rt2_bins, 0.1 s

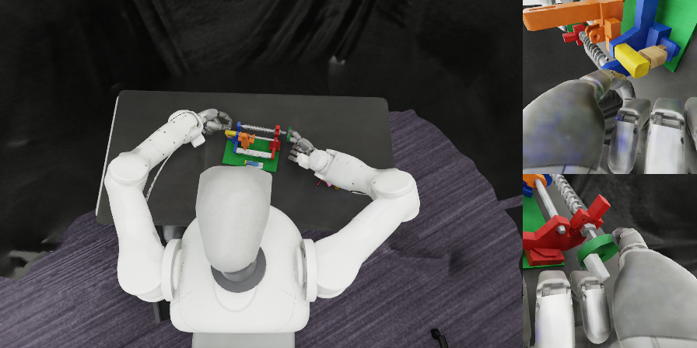R 509 -180 76, 65 76 2, -4 1 100, 55, tips -45 -68 200, -43 -134 199, -17 -77 100, 3 -78 93, 23 -84 83. L 561 51 73, -19 -81 -55, 81 18 -56, 0, tips -37 90 189, -37 96 189, -20 75 101, 1 77 96, 18 80 85. Camera -9 -42 1240, 30 -2 -95, -2 -100 1

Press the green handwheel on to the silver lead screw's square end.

0 128 128 128 128 128 128 225 128 128 128 128 128 128 128 128 128 128 128 128 128 128 128 128 127 127 129 129 127 255 128 128 128 128 128 128 128 128 128 128 128 128 128 128 128
